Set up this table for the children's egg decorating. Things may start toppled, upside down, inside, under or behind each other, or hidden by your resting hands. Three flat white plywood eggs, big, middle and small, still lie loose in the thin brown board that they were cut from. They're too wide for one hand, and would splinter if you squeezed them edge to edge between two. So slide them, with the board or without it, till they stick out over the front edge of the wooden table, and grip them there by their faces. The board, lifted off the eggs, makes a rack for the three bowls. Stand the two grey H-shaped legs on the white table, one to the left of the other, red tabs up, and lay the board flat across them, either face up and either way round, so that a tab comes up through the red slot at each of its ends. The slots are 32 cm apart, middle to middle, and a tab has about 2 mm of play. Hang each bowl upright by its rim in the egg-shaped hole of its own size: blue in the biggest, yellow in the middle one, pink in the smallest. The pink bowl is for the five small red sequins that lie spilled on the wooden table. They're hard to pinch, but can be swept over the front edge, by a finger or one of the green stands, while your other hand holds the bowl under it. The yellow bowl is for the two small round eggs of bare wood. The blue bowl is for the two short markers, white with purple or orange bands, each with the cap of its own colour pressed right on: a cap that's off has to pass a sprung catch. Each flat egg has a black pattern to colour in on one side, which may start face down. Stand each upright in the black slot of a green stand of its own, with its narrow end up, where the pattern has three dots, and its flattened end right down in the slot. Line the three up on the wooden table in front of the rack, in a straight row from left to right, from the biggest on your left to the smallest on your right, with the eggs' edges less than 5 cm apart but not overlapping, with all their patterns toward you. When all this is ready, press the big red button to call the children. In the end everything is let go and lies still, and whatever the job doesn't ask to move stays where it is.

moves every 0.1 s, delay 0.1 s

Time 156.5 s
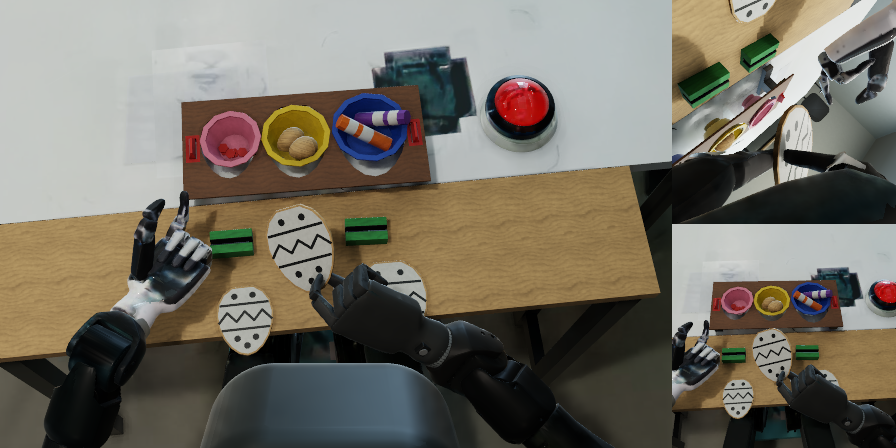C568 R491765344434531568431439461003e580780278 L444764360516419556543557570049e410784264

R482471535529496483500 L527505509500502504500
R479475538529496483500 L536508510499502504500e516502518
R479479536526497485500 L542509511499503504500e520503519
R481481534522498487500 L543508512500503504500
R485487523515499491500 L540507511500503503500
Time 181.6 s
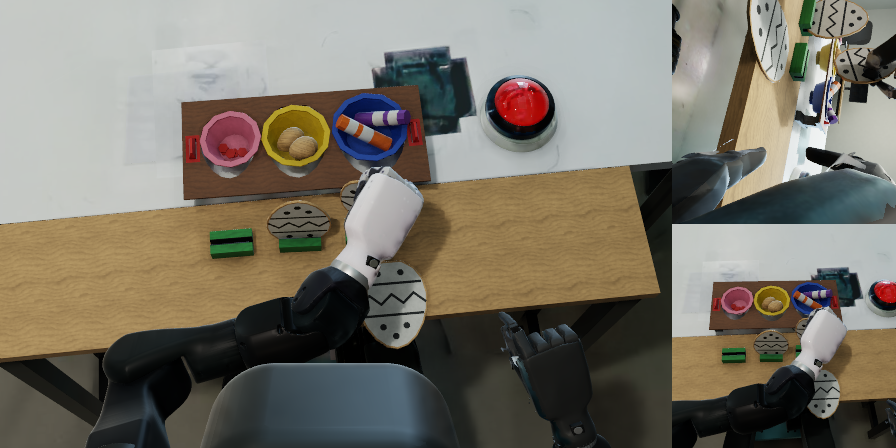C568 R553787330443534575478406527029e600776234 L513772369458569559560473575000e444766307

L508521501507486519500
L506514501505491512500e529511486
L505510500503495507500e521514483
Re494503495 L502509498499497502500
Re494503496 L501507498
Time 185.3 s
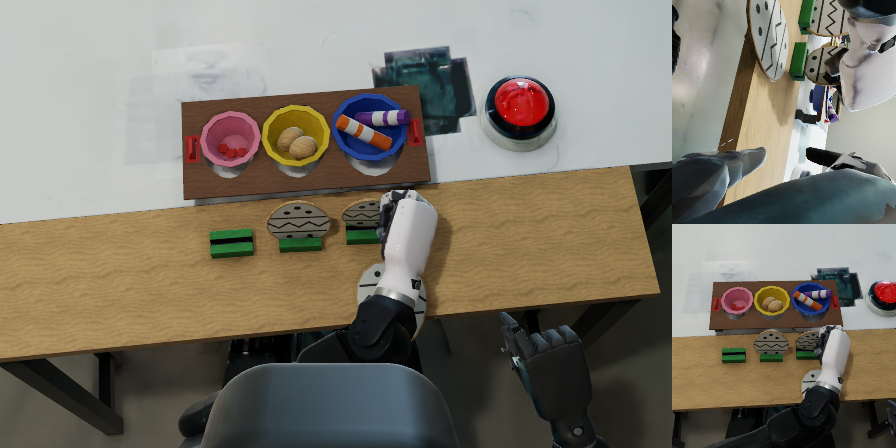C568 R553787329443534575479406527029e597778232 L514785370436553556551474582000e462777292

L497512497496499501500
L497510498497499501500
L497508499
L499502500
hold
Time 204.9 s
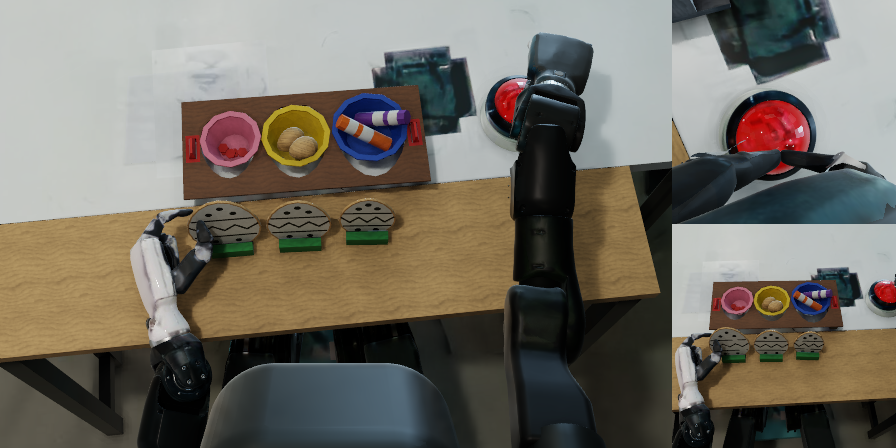C568 R566776416479595525524481595000e556750319 L447782361576519562443473578039e437793255

L464487478499499501509
L464481470
L469480469
L473484472
L481489480
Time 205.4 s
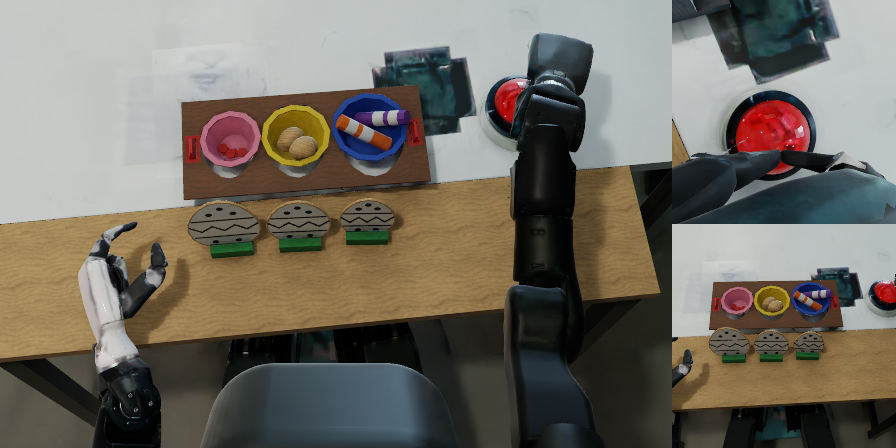C568 R566776416479595525524481595000e556750319 L432774349575519563442474577045e428792246

L488493487
L494498495e503500495
L497500498e505501499
hold
hold
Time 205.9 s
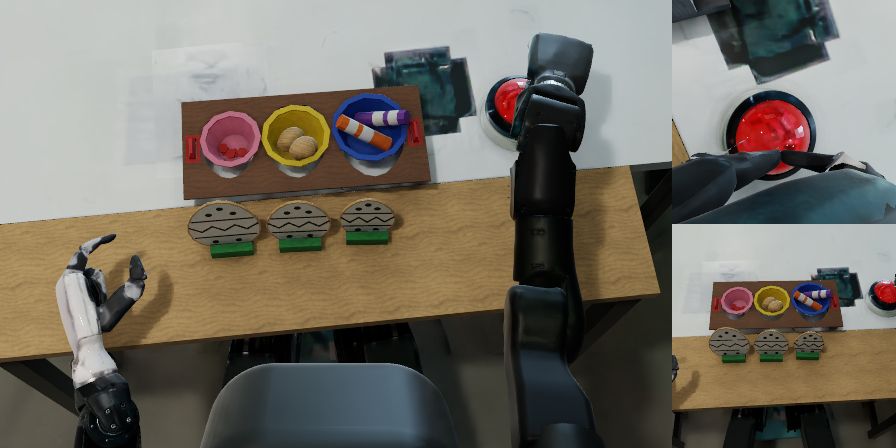C568 R566776416479595525524481595000e556751319 L428772346575520563442474577045e426792242

hold
hold
R498511499
R496522498
R497530497
R496534496498500502500
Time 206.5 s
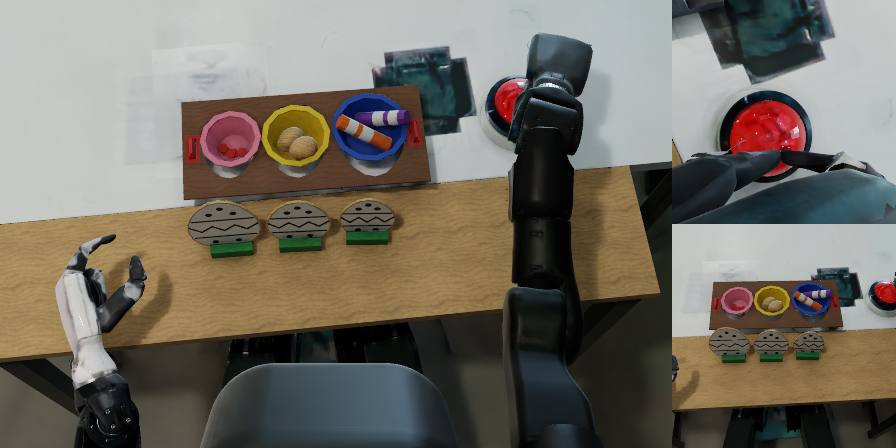C568 R565780417480594527524478595000e556751319 L428772346575520563442474577045e426792242

R498527497
R499521497
R499516498
R499515498
R499513497
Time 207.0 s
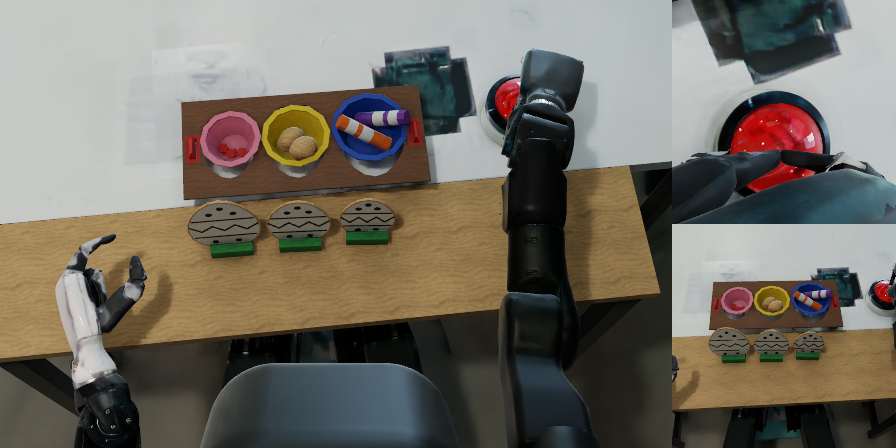C568 R565787417479594528525478594000e555753318 L428772346575520563442474577046e426792242

R498510496
R498510496497499500500
R498510496497499500500
R498510496
R498510495
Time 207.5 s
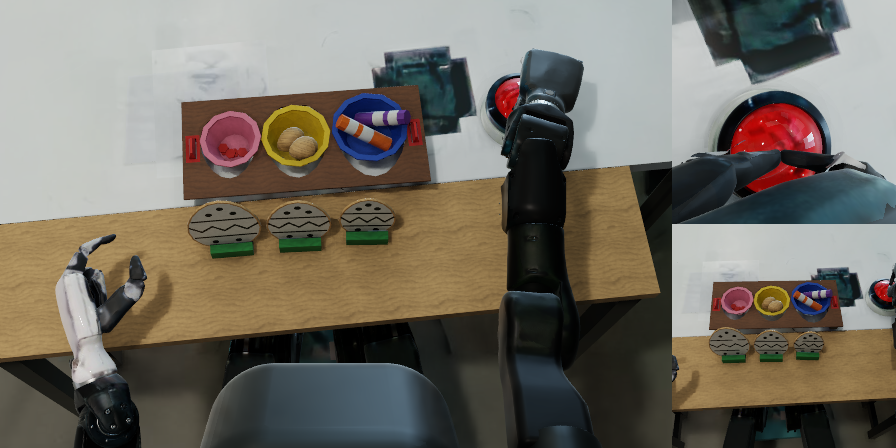C568 R565788417479594528525477594000e555753318 L428772346575520563442474577046e426792242

R499510495
R499509495
R498510495
R499510495e495502499
R499510495
R497510495
R497510495
R498509496
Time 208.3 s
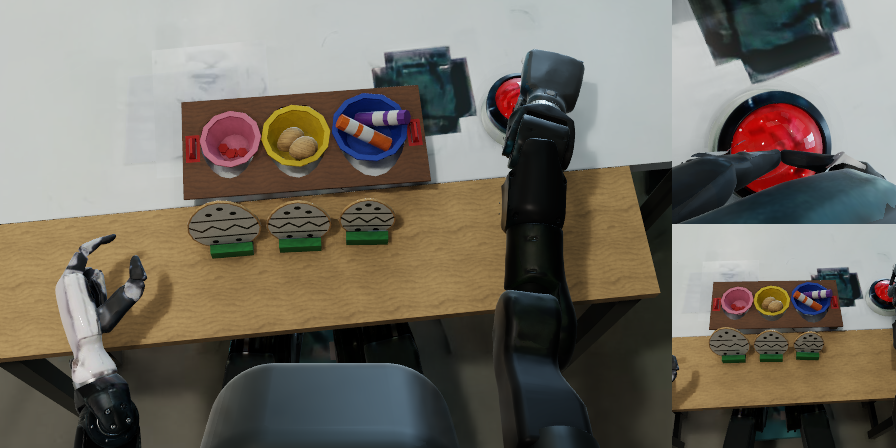C568 R566788417479594528525477594000e554753318 L428772346575520563442474577046e426792242

R498509496
R498509496
R500497498
R502485500498500499500
R504474499500500499540
R506464500503500498540
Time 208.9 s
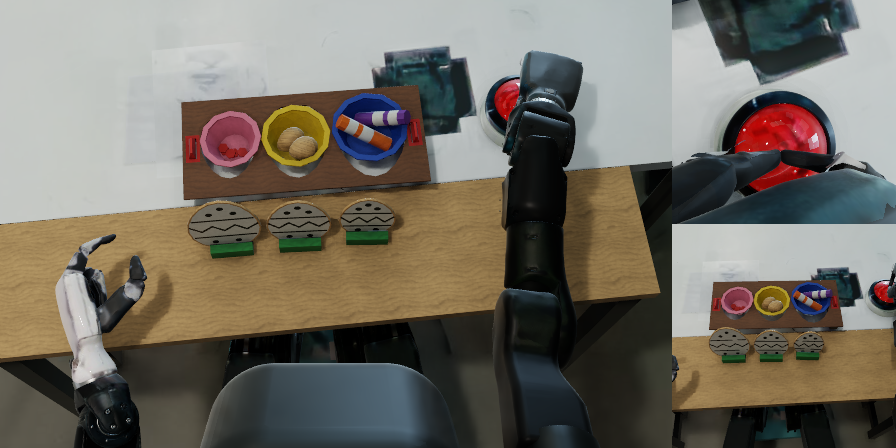C568 R565786415478595523524482595015e554754317 L428772346575520563442474577046e426792242

R507463485503500498540
R507466469502500499526
R512469457503501499514
R514473450503501498505
R513478454504501498500
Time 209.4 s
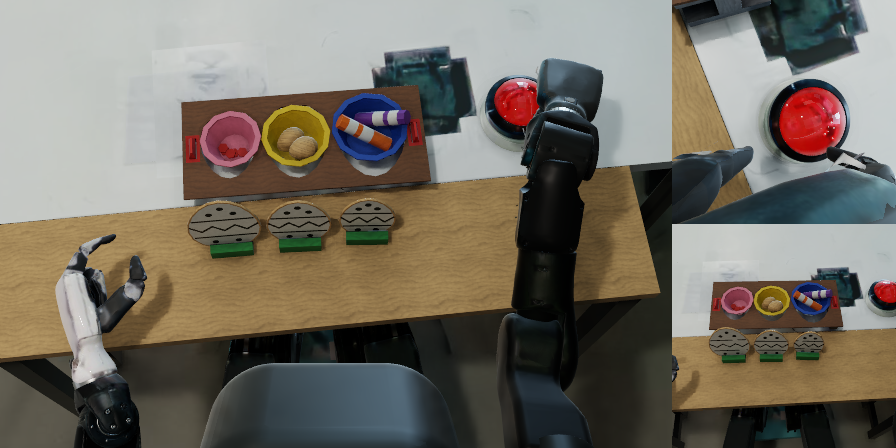C568 R568771399478595522524483596055e556762312 L428772346575520563442474577046e426792242

R511482460504501499500
R507487473e498513488
R504489484e495507494
R500491494
R500492499
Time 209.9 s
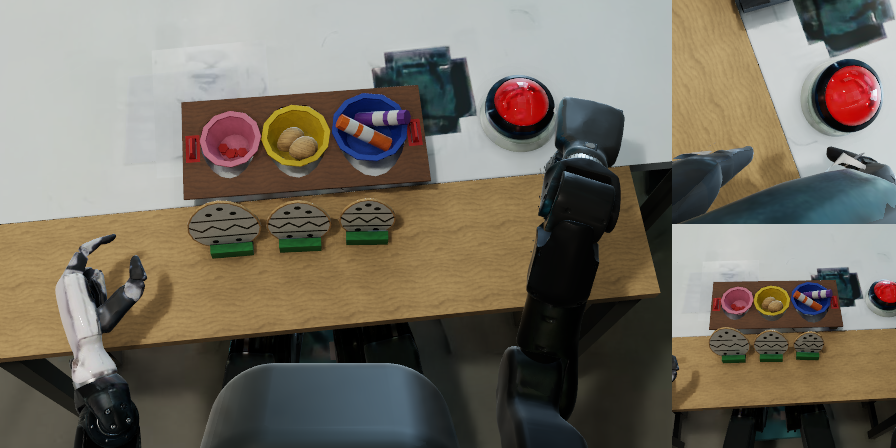C568 R570768386479595524525481595055e557769305 L428772346575520563442474577046e426792242

R502494501
R502494501
R502493502
R502493502
R502493502
R502493502
R502493502
R501494502
R501496501
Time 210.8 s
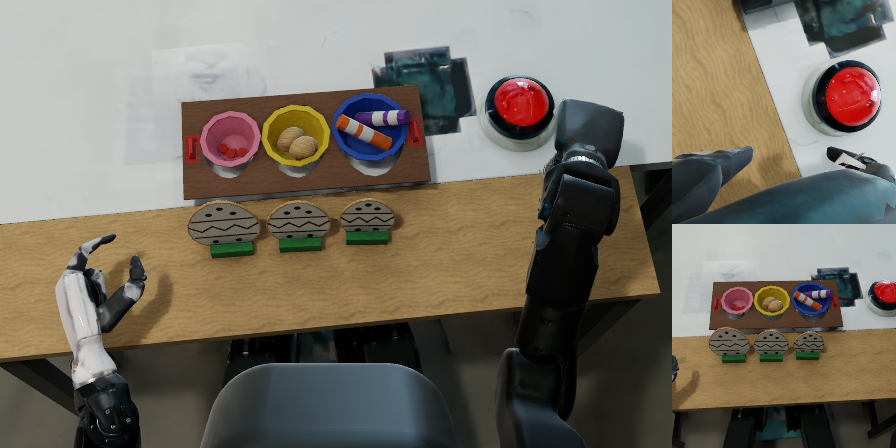C568 R570767385479595524525481595055e556769305 L428772346575520563442474577046e426792242

R501497501
R501497501
R500498501
R500498501
R500498501
R500498501
R500498501
R500498501
R500498501
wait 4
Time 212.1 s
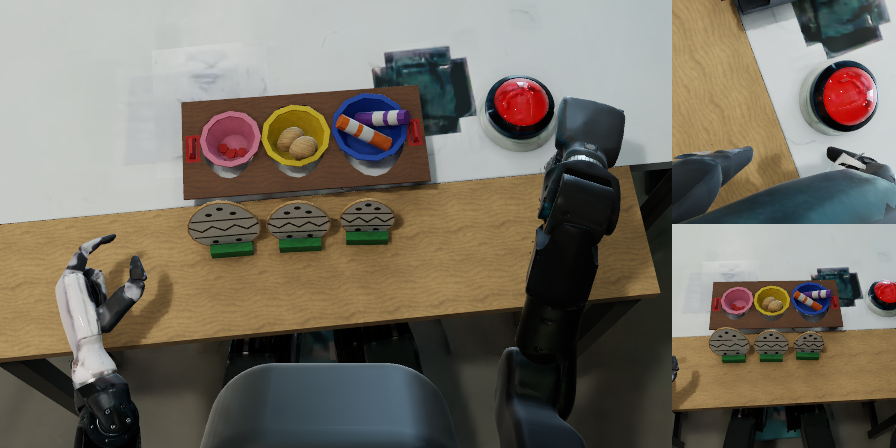C568 R570767386479595525525480595055e556769305 L428772346575520563442474577046e426792242

hold
hold
hold
hold
hold
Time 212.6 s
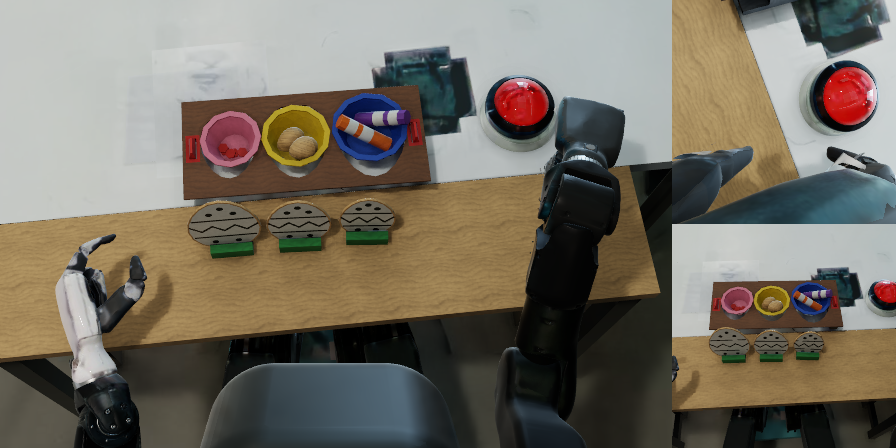C568 R570767386479595525525480595055e556769305 L428772346575520563442474577046e426792242

hold
hold
hold
hold
hold
